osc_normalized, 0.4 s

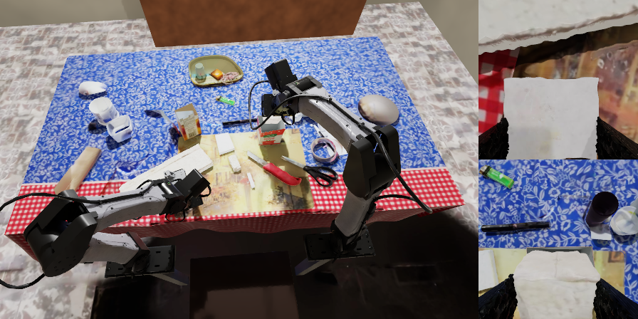R 424 -146 177, 53 7 -85, 1 -100 -8, 59. L 189 173 16, 39 6 -92, 25 -97 4, 66. Camera -150 2 871, 49 -2 -87, -8 -100 -2

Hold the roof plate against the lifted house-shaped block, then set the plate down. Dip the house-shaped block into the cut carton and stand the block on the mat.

[-0.006, -0.001, -0.013, -0.004, 0.010, 0.003, -0.17, 0.000, 0.000, 0.000, 0.005, -0.003, 0.000, -0.79]
